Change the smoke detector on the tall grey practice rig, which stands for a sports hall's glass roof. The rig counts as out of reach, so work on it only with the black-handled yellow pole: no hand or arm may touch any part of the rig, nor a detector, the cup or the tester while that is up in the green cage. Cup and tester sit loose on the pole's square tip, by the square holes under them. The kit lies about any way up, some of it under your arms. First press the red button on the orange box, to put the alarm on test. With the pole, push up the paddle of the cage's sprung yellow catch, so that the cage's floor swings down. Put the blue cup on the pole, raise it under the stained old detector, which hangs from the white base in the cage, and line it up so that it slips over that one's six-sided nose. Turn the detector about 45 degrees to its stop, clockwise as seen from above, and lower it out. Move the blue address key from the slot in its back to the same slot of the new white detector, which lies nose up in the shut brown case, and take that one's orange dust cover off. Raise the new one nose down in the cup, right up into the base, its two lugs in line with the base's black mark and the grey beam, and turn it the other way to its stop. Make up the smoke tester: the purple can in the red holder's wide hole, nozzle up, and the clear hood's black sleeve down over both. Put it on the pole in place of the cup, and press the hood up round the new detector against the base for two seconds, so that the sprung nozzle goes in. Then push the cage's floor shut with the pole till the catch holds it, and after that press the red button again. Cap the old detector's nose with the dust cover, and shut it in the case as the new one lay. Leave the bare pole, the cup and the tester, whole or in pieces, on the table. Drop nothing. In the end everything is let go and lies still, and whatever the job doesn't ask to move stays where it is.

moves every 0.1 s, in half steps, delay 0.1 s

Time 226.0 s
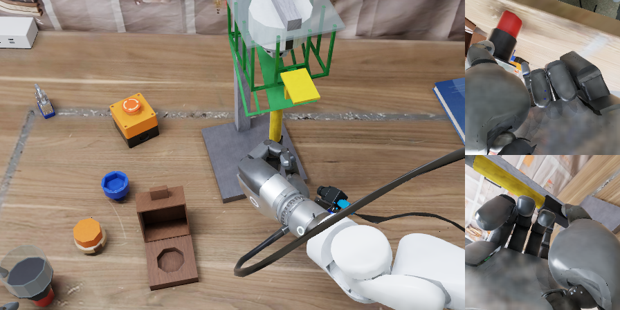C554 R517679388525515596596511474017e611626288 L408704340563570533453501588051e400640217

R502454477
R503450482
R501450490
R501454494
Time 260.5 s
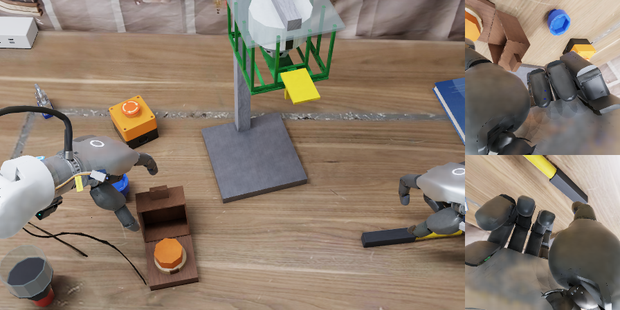C554 R575697367484598510503510401040e620629246 L460686372500600500517500599092e392644264

hold
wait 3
L502508499
L502518499
L504524495
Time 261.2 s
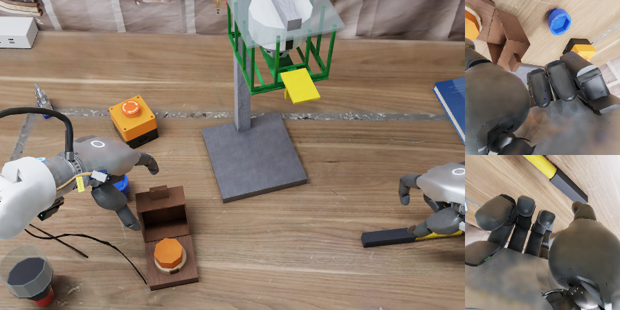C554 R575697367484598510503510401040e620629246 L461687372500600501516499599092e393645264

L503524493
L504520495
L502518496497502499500
L504518495
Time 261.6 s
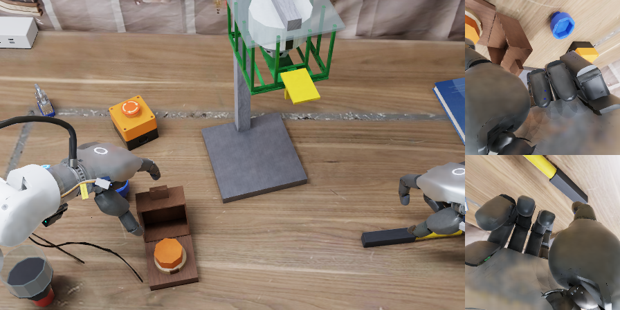C554 R575697367484598510503510401040e620629246 L461691372500600500516499599092e393646263

L503514498
L503508498
L502504499
hold
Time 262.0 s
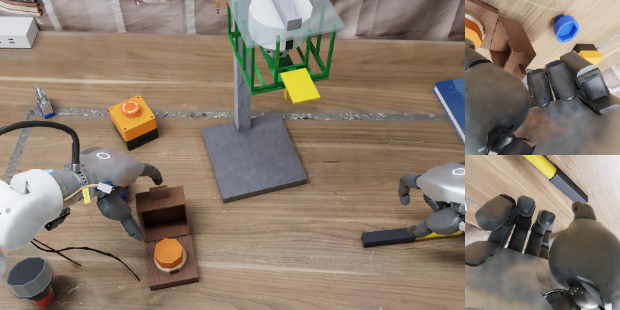C554 R575697367484598510503510401040e620629246 L461694371501600500517500599092e394646263

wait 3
L504494479
L508486460
L511484449
L510484447502502499500
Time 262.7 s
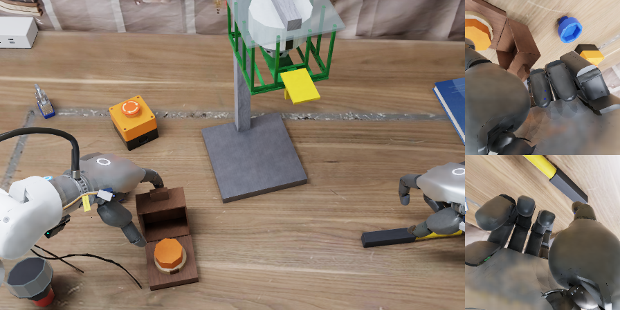C554 R575697367484598510503510401040e620629246 L462692367501600500517500599092e393646259

L509488445
L507490446
L508494448
L510500447
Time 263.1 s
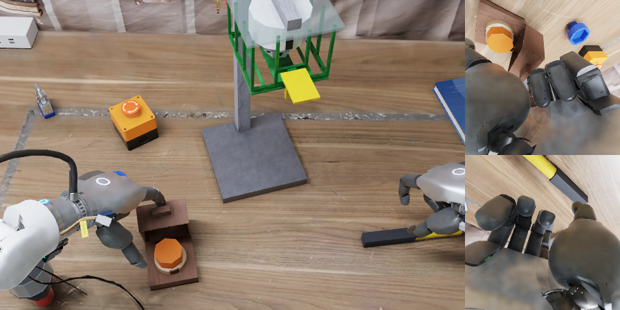C554 R575697367484598510503510401040e620629246 L464690356501600500518499598092e392644250

L509504454
L507504463
L507506470
L507508470
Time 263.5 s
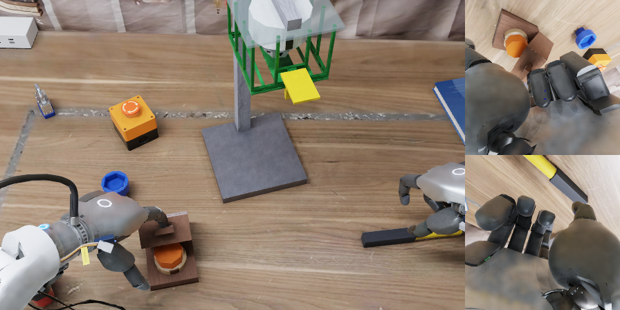C554 R575697367484598510503510401040e620629246 L465691348501600501518499598092e391643243

L507510470
L507512470
L505514471
L505516471
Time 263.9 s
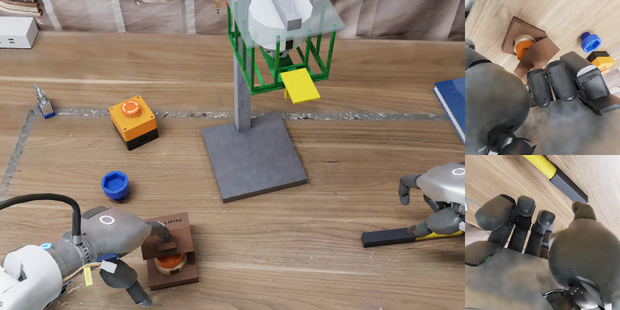C554 R575697367484598510503510401040e620629246 L466694343501600501518499598092e392642237

L507518472
L507518472
L508520474
L506522475
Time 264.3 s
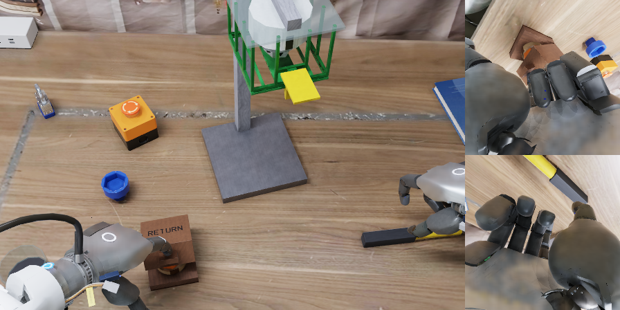C554 R575697367484598510503510401040e620629246 L467697338501600501517499598092e392641233

L506524475
L504528476
L504520483
L502516487
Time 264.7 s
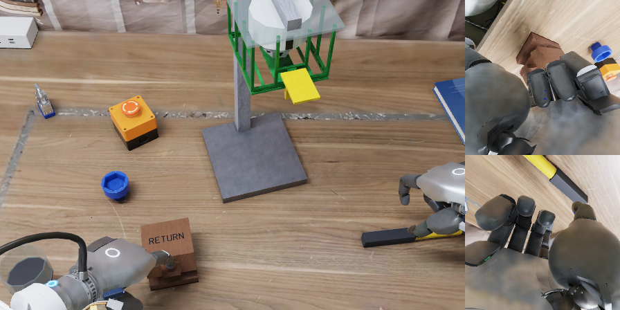C554 R575697367484598510503510401040e620629246 L468701335501600501518499598092e393640230

L501516490
L503518489
L502514492
L502512492
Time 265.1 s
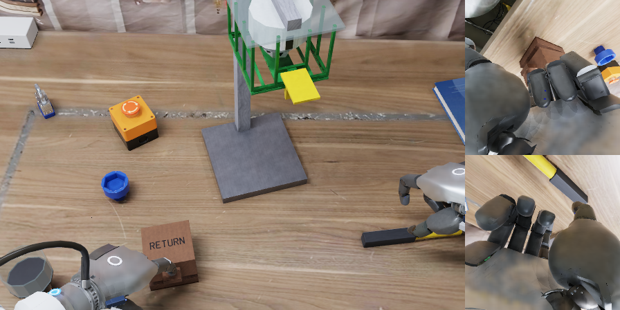C554 R575697367484598510503510401040e620629246 L468704333501600501518499598092e394640229

L500514493
L501516490
L500514493
L501508494
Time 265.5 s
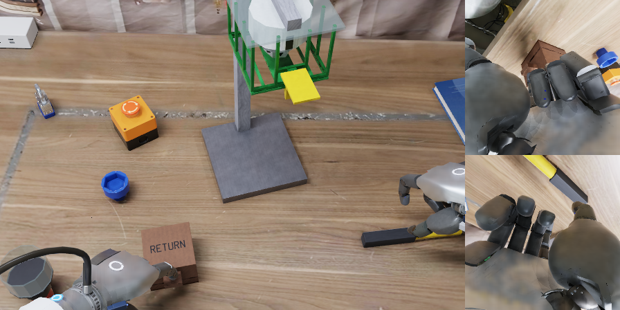C554 R575697367484598510503510401040e620629246 L469706332501600501518499598092e394641228

L500504496
hold
hold
L499488498
L499474498
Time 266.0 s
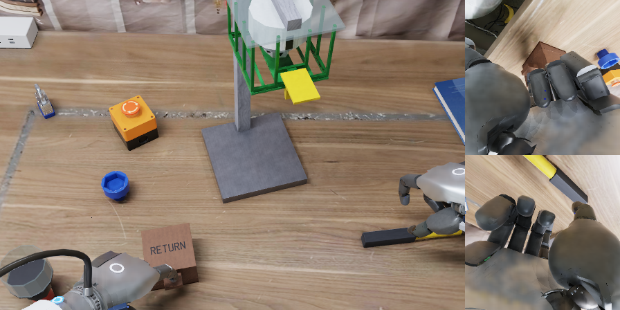C554 R575697367484598510503510401040e620629246 L469707332501600501518499598092e394640228

L500462500
L501460502
L501444497
L499428491
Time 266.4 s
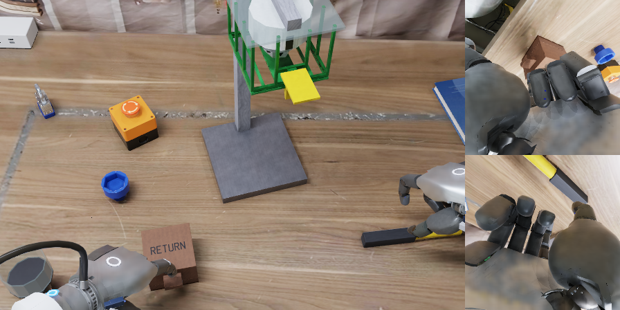C554 R575697367484598510503510401040e620629246 L469700331502600500517500598092e393639227

L499418491
L499418491
L500448496
L498480501
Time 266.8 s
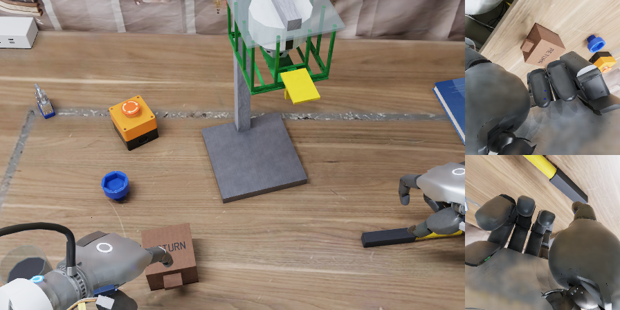C554 R575697367484598510503510401040e620629246 L469686329502600500518500598092e392636226

hold
hold
hold
hold
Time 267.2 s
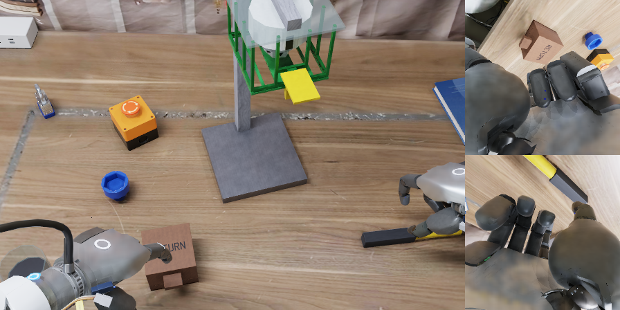C554 R575697367484598510503510401040e620629246 L468685329501600501518499598092e391636226

hold
hold
hold
hold
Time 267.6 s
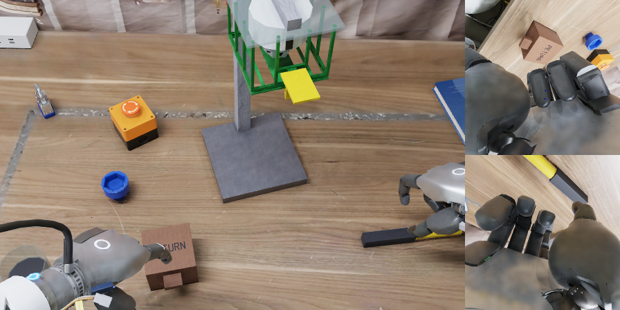C554 R575697367484598510503510401040e620629246 L468685329501600500518499598092e391636226

hold
hold
hold
hold
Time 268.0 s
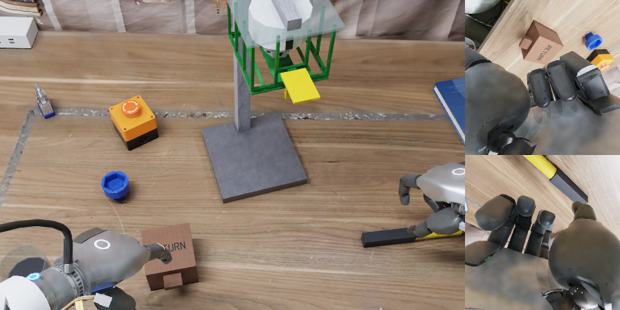C554 R575697367484598510503510401040e620629246 L468685329501600501518499598092e391636226

hold
hold
hold
hold
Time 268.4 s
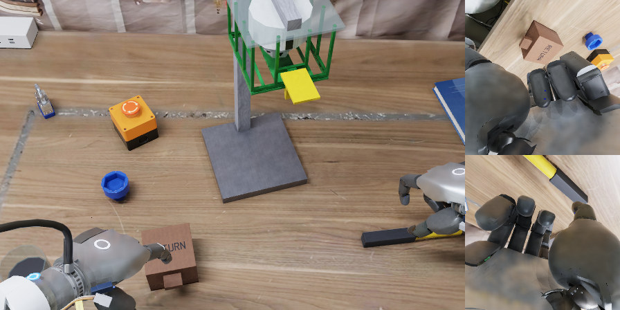C554 R575697367484598510503510401040e620629246 L468685329501600501518499598092e391636226

done
